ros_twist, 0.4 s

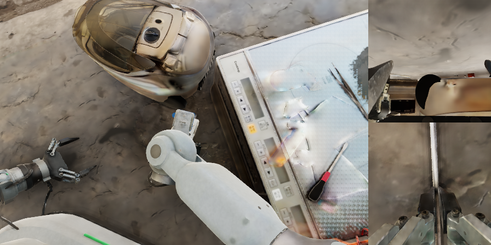R 329 -38 12, 21 2 -98, 10 -100 0, 6. L 202 233 32, 64 -42 -64, 55 83 0, 101. Camera 217 -133 864, 20 15 -97, 36 -93 -7

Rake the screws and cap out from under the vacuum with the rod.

right_twist: {linear: {x: 0.002, y: 0.001, z: 0.022}, angular: {x: 0.00, y: 0.00, z: 0.00}}
right_gripper: {position: 0.000}
left_twist: {linear: {x: 0.001, y: -0.001, z: 0.000}, angular: {x: 0.00, y: 0.00, z: 0.00}}
left_gripper: {position: 0.101}
